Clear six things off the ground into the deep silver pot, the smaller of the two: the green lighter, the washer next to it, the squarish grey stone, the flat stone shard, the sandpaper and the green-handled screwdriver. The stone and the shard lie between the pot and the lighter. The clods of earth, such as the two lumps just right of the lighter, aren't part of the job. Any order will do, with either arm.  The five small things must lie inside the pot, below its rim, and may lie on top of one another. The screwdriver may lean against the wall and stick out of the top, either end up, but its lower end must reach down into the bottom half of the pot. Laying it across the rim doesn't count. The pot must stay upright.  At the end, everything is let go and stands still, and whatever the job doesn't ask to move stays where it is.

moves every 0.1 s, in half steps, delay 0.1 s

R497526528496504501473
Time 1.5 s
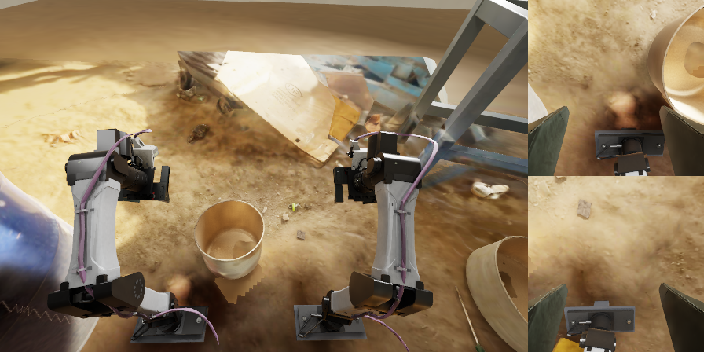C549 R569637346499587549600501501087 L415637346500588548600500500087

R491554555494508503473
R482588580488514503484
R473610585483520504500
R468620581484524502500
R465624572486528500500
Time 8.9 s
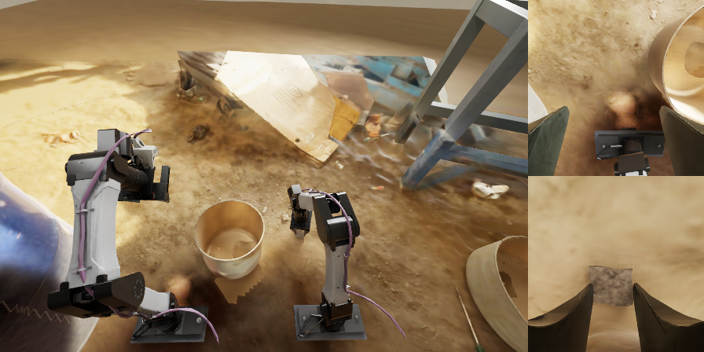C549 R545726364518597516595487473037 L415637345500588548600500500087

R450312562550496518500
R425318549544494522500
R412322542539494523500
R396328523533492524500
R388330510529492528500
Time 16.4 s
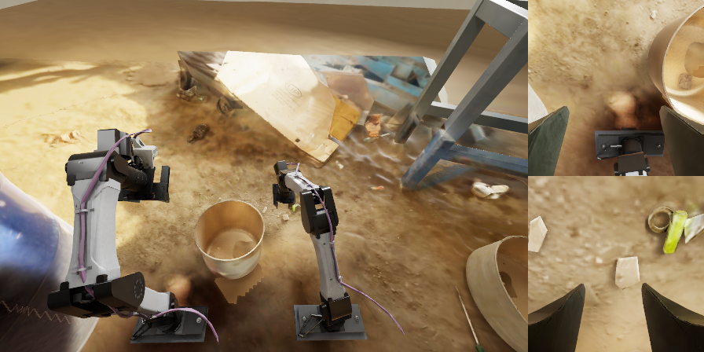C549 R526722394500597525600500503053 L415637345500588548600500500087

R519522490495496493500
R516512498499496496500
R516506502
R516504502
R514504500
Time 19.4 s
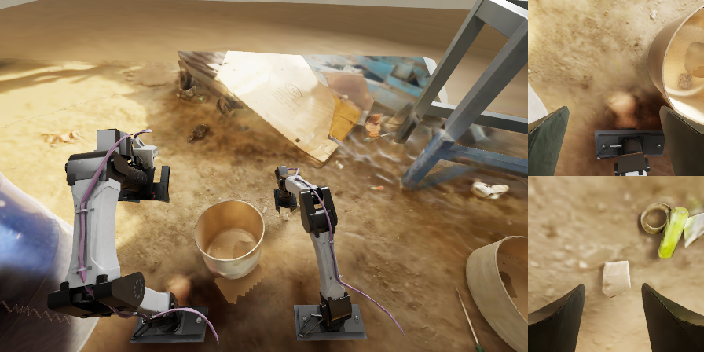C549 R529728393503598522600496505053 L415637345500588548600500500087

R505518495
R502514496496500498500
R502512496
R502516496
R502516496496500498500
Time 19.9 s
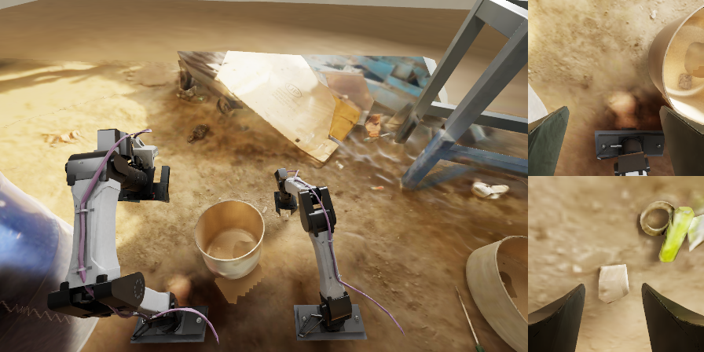C549 R530731391505598519600494505053 L415637345500588548600500500087

R503516494
R503518492496500498500
R503516494496500498500
R501516494
R501518492494500499500
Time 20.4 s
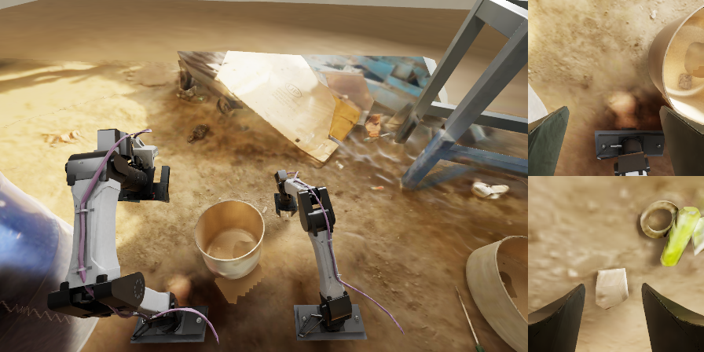C549 R531734390506598517600493505053 L415637345500588548600500500087

R501518492
R501516494
R500500500500500500500
hold
R500498500
hold
R500496500
R500492500
R500492498
R500490500
R498488500
R498488500
R501508490496500500494
R504528482490500497494
R504526480490500497488
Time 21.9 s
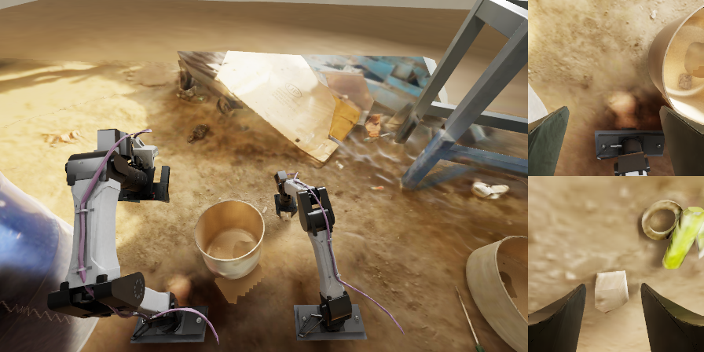C549 R531735390506598516600493505050 L415637345500588548600500500087

R504526482490500497488
R500488500500500500488
R496450518510500503488
R490398535524500505488
R486348551535500508488
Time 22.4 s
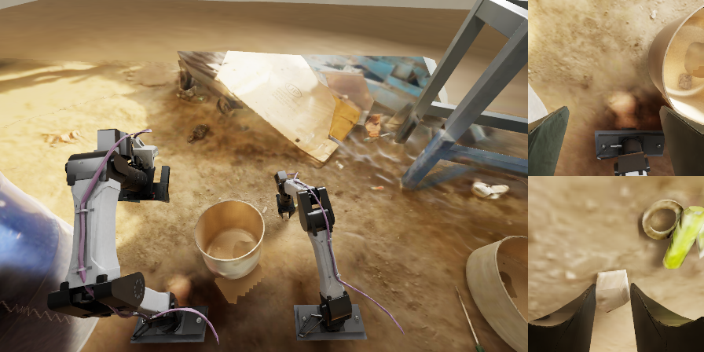C549 R531735390506598516600493505031 L415637345500588548600500500087

R477298556545502512488
R469276553549502514494
R464280534544504516494
R457292521542504517494
R439298505540508521504
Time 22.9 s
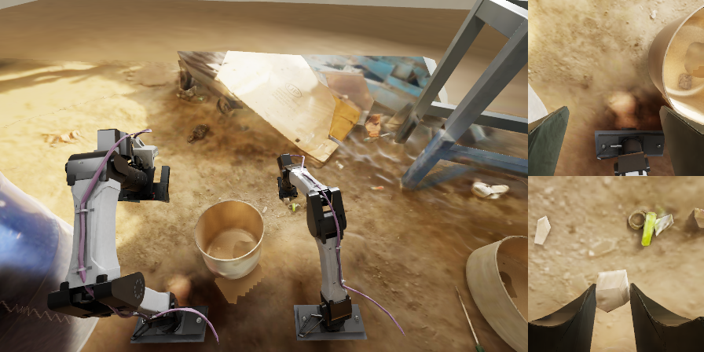C549 R529705397501593537600498504031 L415637345500588548600500500087

R421292490539508525500
R399302467531510530500
R387314450524514533500
R376346430514518536500
R367372415506522537500
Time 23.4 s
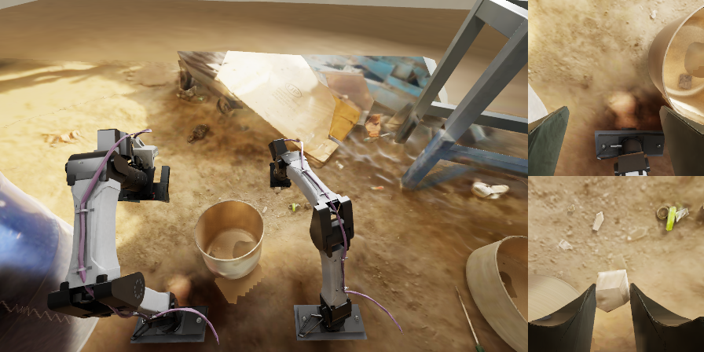C549 R514677391492587548600508501031 L415637345500588548600500500087

R367402403494526535500
R368420395488528533500
R373436390484532528500
R375452384479534524500
R382472379476536517500
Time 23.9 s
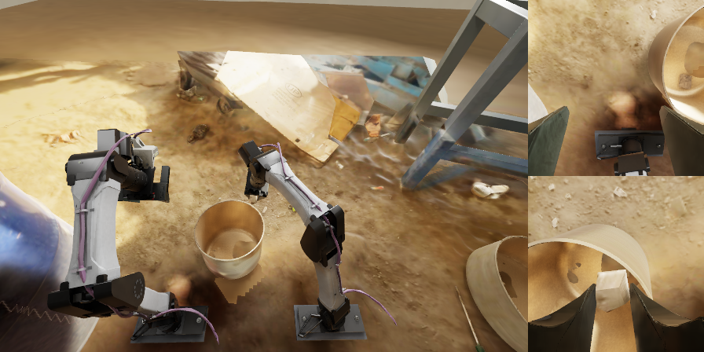C549 R489667367486592538598519489031 L415637345500588548600500500087

R388488377474538513500
R400520377471538505500
R408538378470538500500
R428574398468534494500
R442602412467528492500
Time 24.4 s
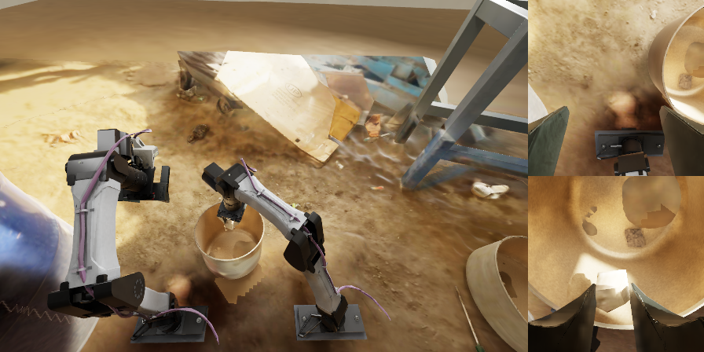C549 R470671341494598520595512471031 L415637345500588548600500500087

R468632430467522490500
R481650443469516488500
R489650456477512493500
R487646462484508496500
R492622463490506499500
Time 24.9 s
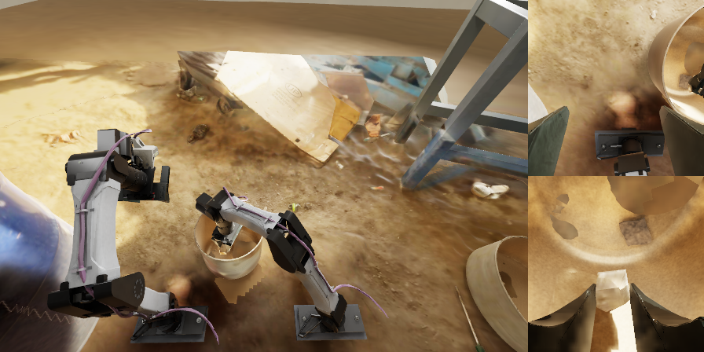C549 R465704331502600504592500460031 L415637345500588548600500500087

R498604464492504499500
R500572468494504499500
R499552472
R497526477
R494510481
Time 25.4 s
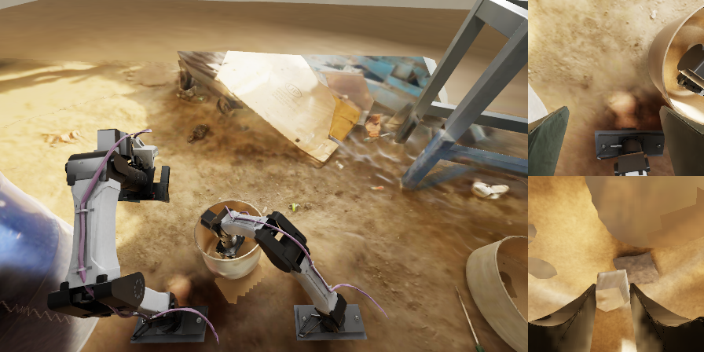C549 R466720328503600502591498460031 L415637345500588548600500500087

R490500483
R490498485
R490498485
R490498485
R490500485
R490498485
R492498487
R493498489
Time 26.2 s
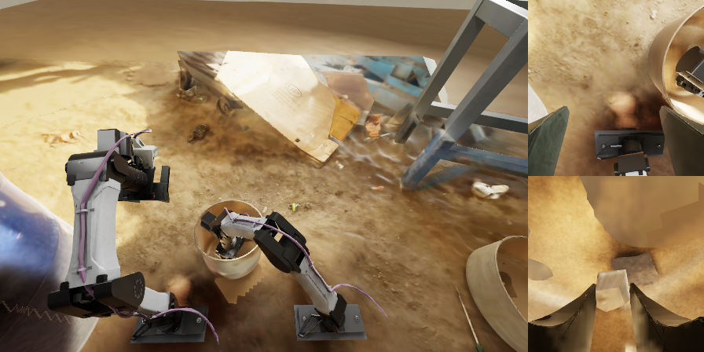C549 R466721327503600502591498459031 L415637345500588548600500500087

R493500491
R493500491
R495500491
R495498491
R495500491
R493500491
R493498491
R493500491
R495500491
R495500491
R495498491
R495498491
R493498491
R493498491
R493498491
R493500491498500502514
R493500491498500502510
R495500491498500502506
R497500494
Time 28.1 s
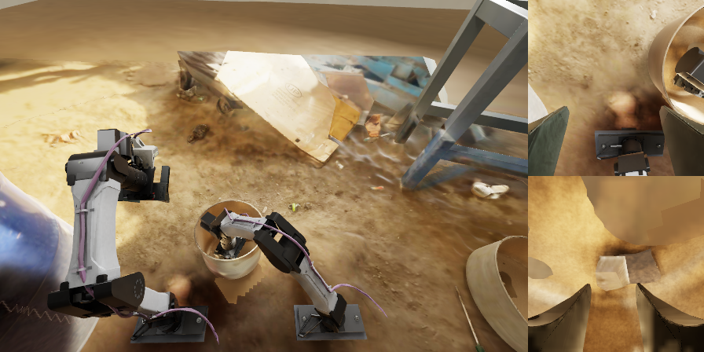C549 R466721327503600501591498459041 L415637345500588548600500500087

R497500494
R497500494
R494462501
R491426507
R486376516
R477342525507500511500
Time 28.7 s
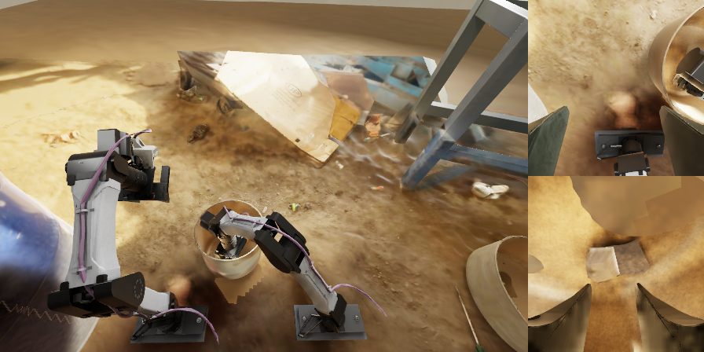C549 R468716325507600498591492459041 L415637345500588548600500500087

R478322530514500516500
R477308537521498523500
R483304554533498528500
R493306572541498529500
R512328600549498528500
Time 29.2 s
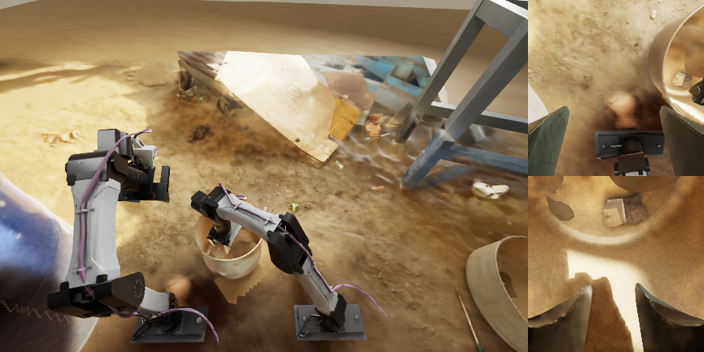C549 R464688329502600503591499459041 L415637345500588548600500500087

R523348622551498528500
R539382642552500522500
R548406653550498518500
R553430656549498512500
R560442652546498506500
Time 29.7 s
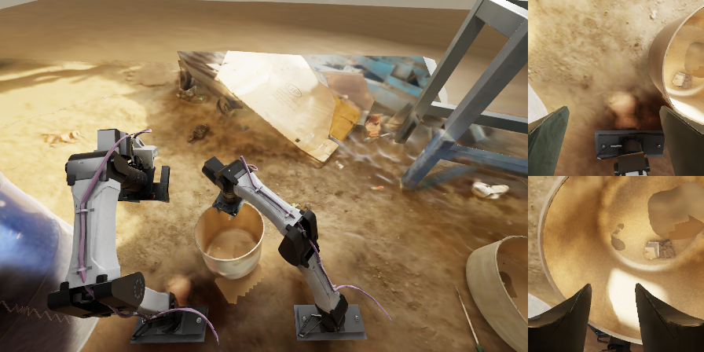C549 R467670355487595529588524460041 L415637345500588548600500500087

R566462647542498499500
R569480645539498495500
R576516636530498488500
R581550629521498480500
R581586611509498475500
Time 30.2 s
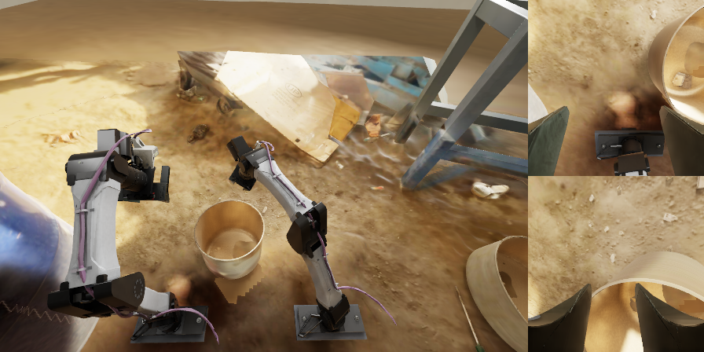C549 R478667386484583553586538465041 L415637345500588548600500500087

R579610596501498472500
R571626577495498471500
R567634565493498473500
R565638548489498474500
R564642536487498476500
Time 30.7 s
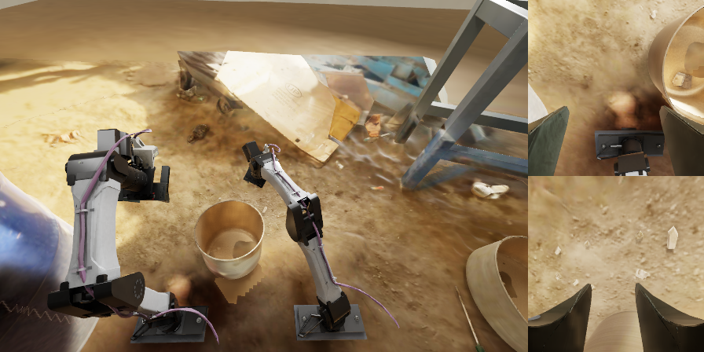C549 R492693406497585552590525464041 L415637345500588548600500500087

R562638522485500478500
R558636507483500478500
R547614494484498482500
R538596485486498484500
R530566484489498489500
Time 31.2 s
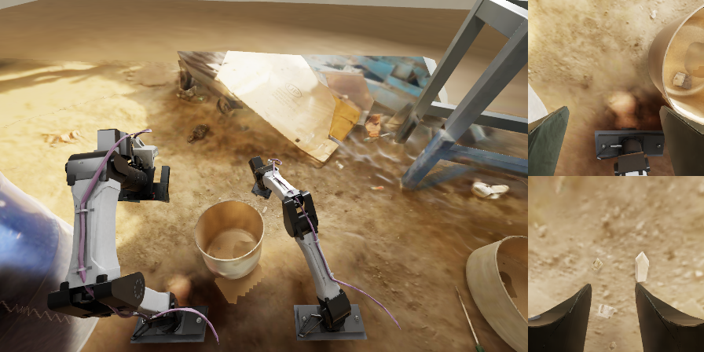C549 R500718406505590542592512462041 L415637345500588548600500500087

R524546487493498491500
R521526496497500494500
R518514500499500494500
R516508504
R516506504
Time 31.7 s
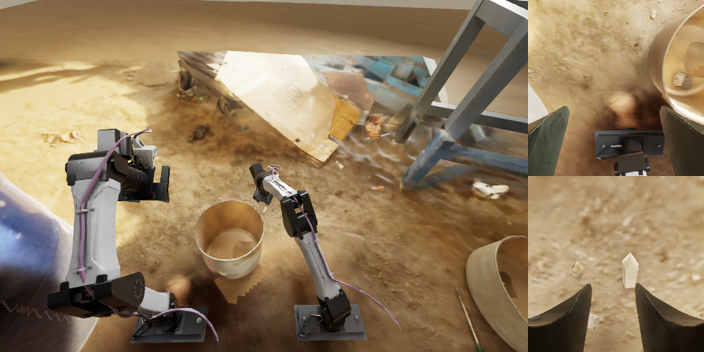C549 R502725404508592538592508462041 L415637345500588548600500500087

R516506504
R516506504
R516506504
R516506504
R514506504
R510506503
R506502501
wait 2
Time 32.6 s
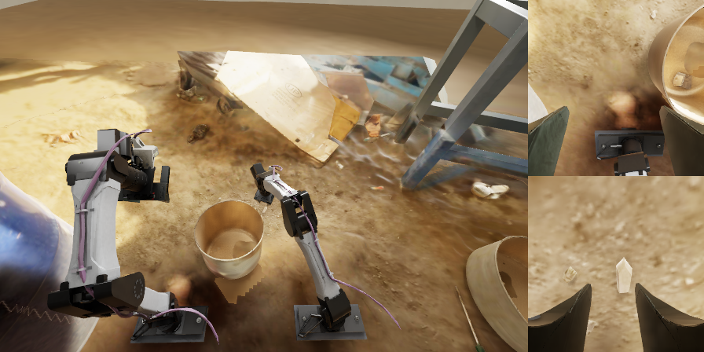C549 R503726404509592538592506462041 L415637345500588548600500500087

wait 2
R500504500
R500510500498500500500
R500510498
R500514498
R500514498
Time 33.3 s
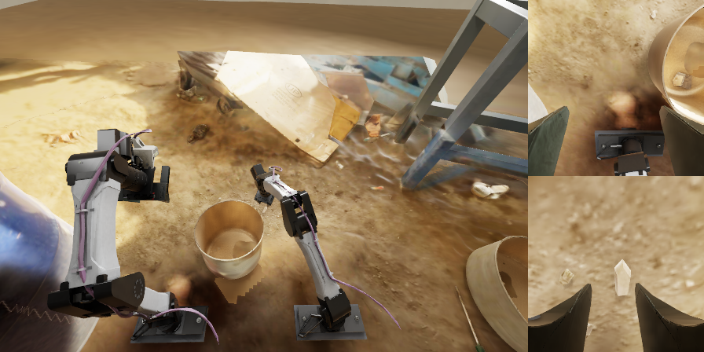C549 R504728404510592538592505462041 L415637345500588548600500500087

R500512500498500500500
R502516496
R502518496496500498500
R500512496
R500512498
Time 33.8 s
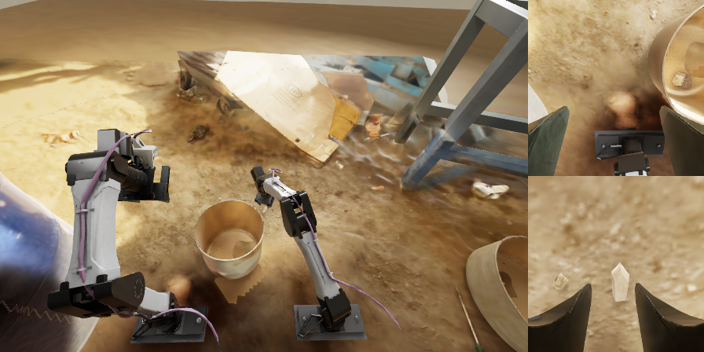C549 R504731403511593536592504462041 L415637345500588548600500500087

R500512498496500500500
R500514496
R500518496
R498512498498500500500
R498508498
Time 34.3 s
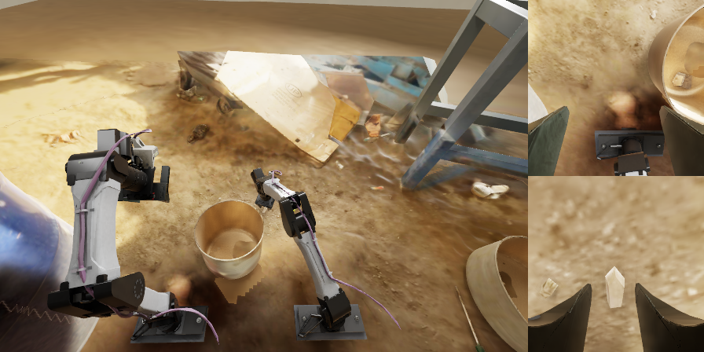C549 R505734402512593534593502462041 L415637345500588548600500500087

R500514496496500500500
R501518494
R500518496
R501522492494500497500
R500500500500500500500
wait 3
R503524490494500497494
R508548481491500495494
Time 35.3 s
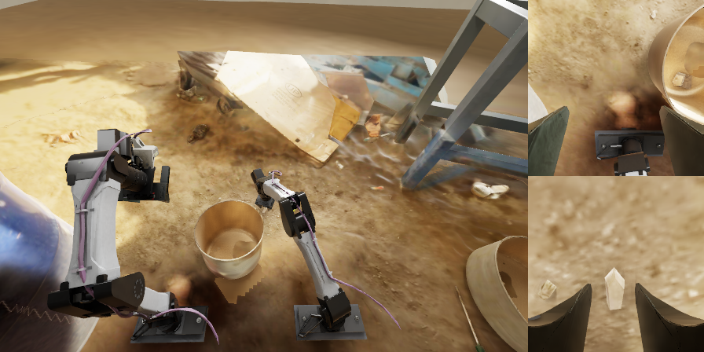C549 R505735402512593534593502462039 L415637345500588548600500500087

R508548481491500495488
R508546481491500495488
R503510492496500498488
R498472504504500500488
R490422517513500506488
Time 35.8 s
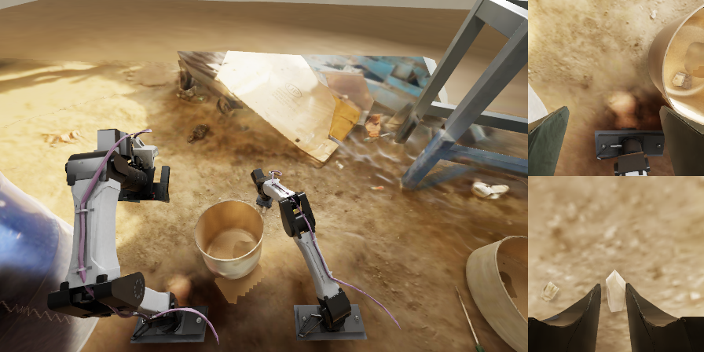C549 R505735403512593535593502462018 L415637345500588548600500500087

R482372530523500511490
R475322537530498516491
R466280544538496521494
R464264532540494521494
R464272516536492519504
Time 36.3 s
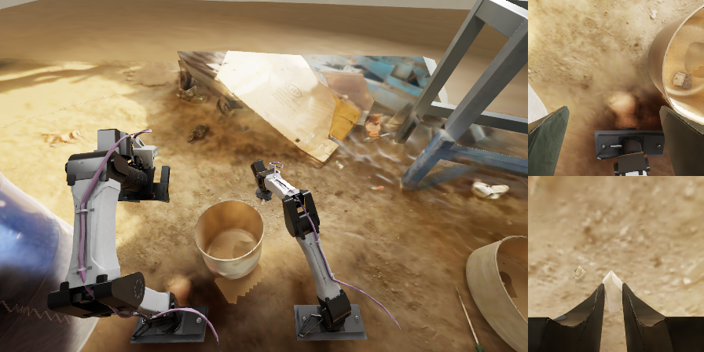C549 R503717407508589545592511463016 L415637345500588548600500500087

R463286491532486518500
R460292479528482516500
R444300447523472513500
R431308423519464512500
R418328399511452509500
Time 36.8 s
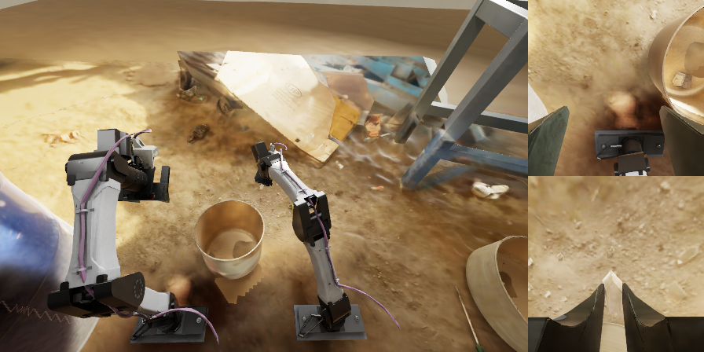C549 R500686404500583556594520472016 L415637345500588548600500500087

R416348379503446504500
R418378363496438500500
R419400355490434499500
R428420346484430496500
R435432343482428496500
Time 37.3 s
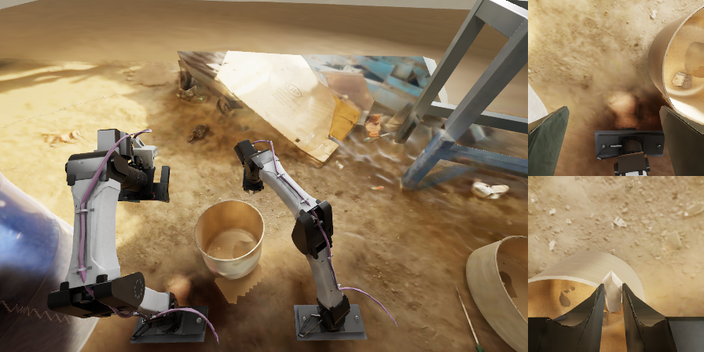C549 R488671378488589543599511504016 L415637345500588548600500500087

R445446340480426496500
R449456341478426497500
R460494354476432497500
R468536365474440495500
R483582395478458497500
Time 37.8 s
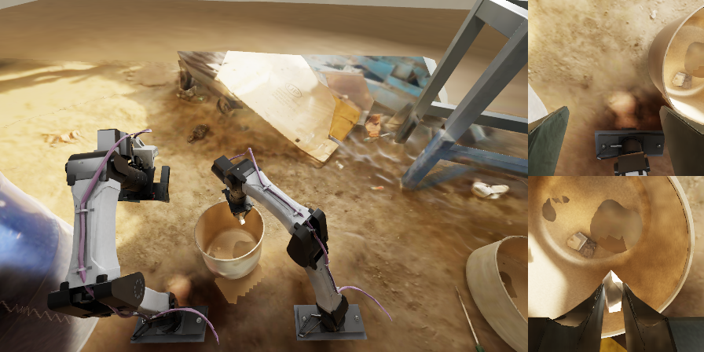C549 R479673349486597518589504545016 L415637345500588548600500500087

R490604420484472500500
R502610438490484503500
R504606450493490505500
R497598459497494508500
R488596464497496508500
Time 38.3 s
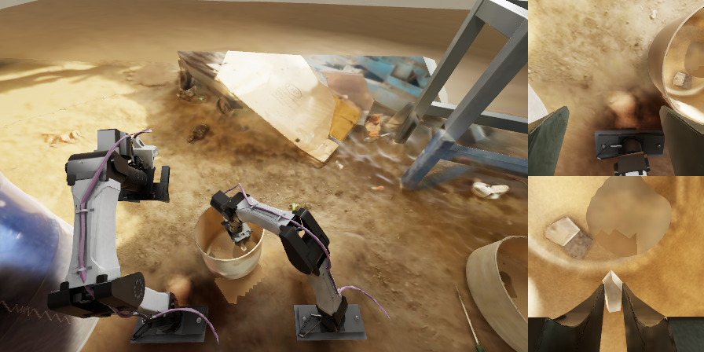C549 R480706337490599508582504557016 L415637345500588548600500500087

R488582468497496508500
R492580467495498505500
R498566466492498501500
R498550468492498501500
R491524475494500503500
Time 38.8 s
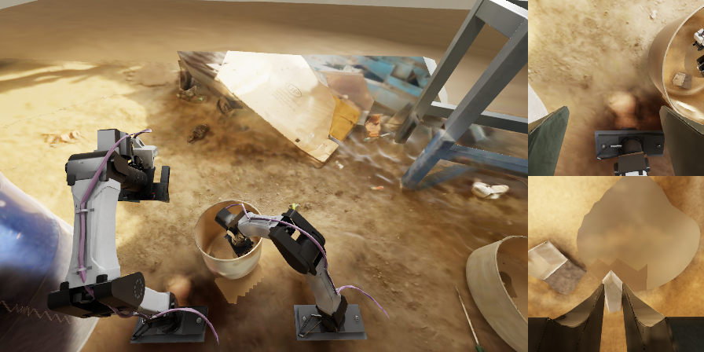C549 R481722334488599509581505558016 L415637345500588548600500500087

R486506480496500503500
R486498482495500505500
R484496484495500505500
R486496484495500505500
R486494484495500505500
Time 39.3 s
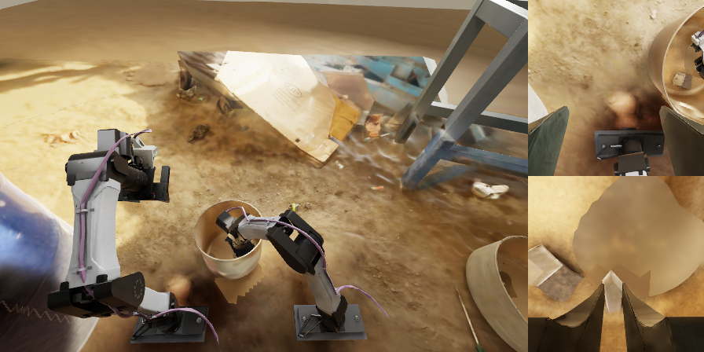C549 R481724333488599509581505558016 L415637345500588548600500500087

R486494484494500503500
R486494484496500503500
R484494486495500505500
R486494486495500505500
R486494486495500505500
R486494486495500505500
R486494486495500505500
R486494486495500505500
R486494486496500503500
R489494491
R493494495
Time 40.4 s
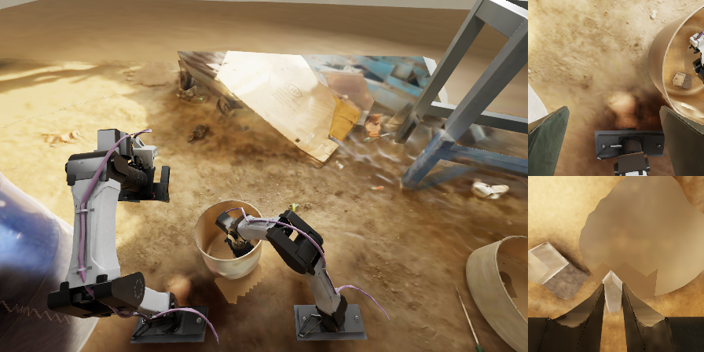C549 R480724332487599507581506559016 L415637345500588548600500500087

R494494499
R496494500
R496494500
R496494500
R496494500
R496494500
R496494501
R494494501
R494494503
R494494503
R494494503502500502540
R494494503502500502540
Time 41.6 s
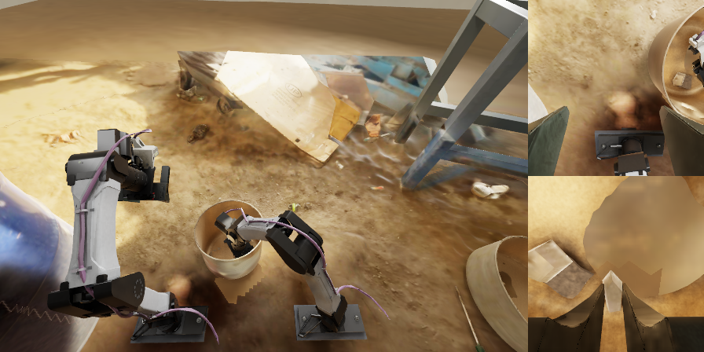C549 R480724331487599507581507558023 L415637345500588548600500500087

R496496503500500502539
R496496503500500502515
R496494503500500502509
R498494504
R497496506
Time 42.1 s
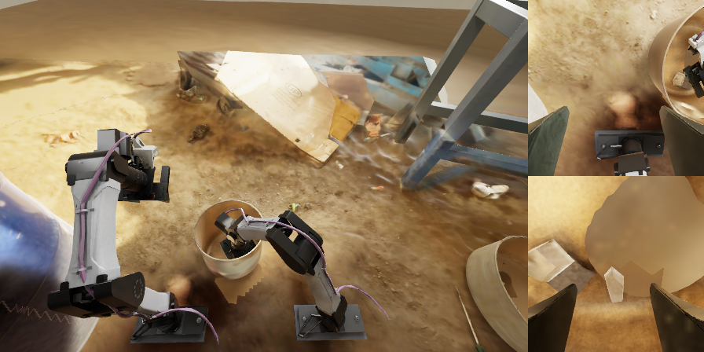C549 R480724331486599506581508558069 L415637345500588548600500500087

R497496506
R495458511
R492420517
R484372528505500505500
R477336537511500511500
R473314543514500516500
R472308549516500518500
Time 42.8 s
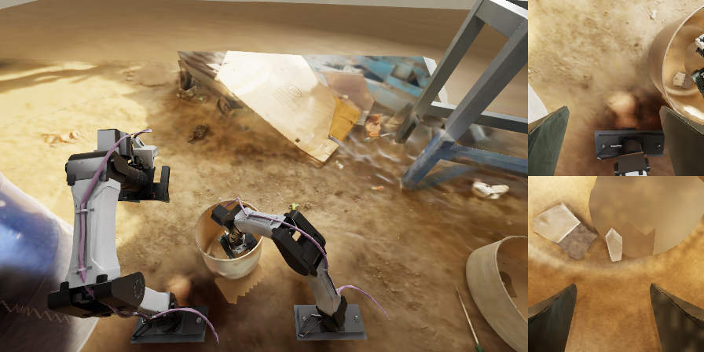C549 R481708330493600501581505558069 L415637345500588548600500500087

R483318558516496518500
R494326566516492516500
R517354593522480517500
R534390617524470517500
R560452636525460507500
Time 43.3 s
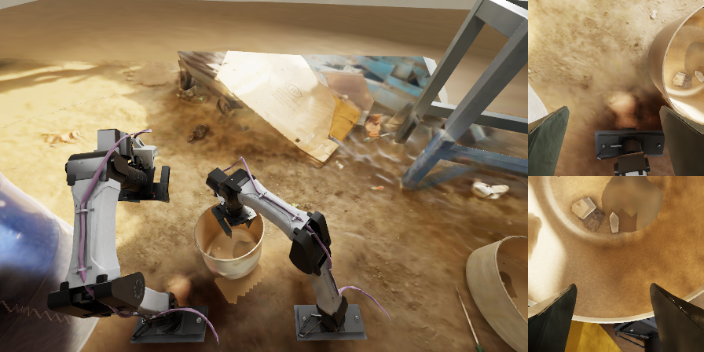C549 R480670344482598511578508561069 L415637345500588548600500500087

R571490646528452503500
R577510646531446498500
R579512647532444498500
R584518639531444492500
R590524636531446490500
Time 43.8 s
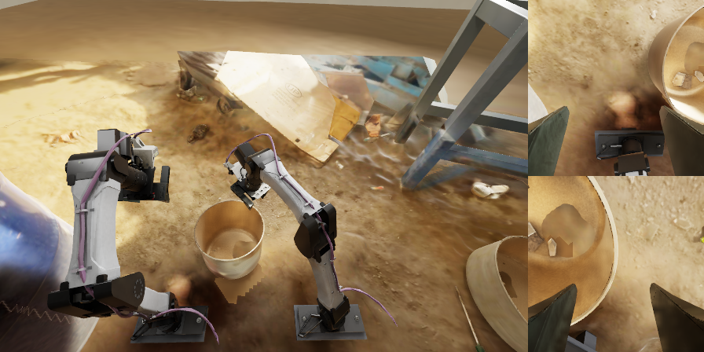C549 R494671370477595522564498577069 L415637345500588548600500500087

R595536629528446485500
R600548621524448483500
R604570607517450478500
R603588597511452475500
R603604583505454476500
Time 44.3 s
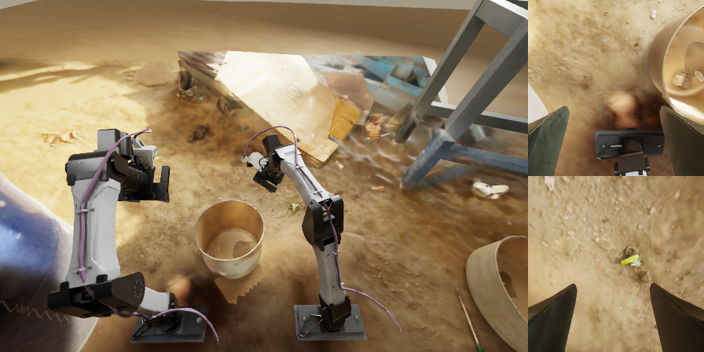C549 R513677396476591533542479588069 L415637345500588548600500500087

R600612575501456478500
R595624560496460479500
R591634549492462481500
R577638528488468484500
R567638510485472488500
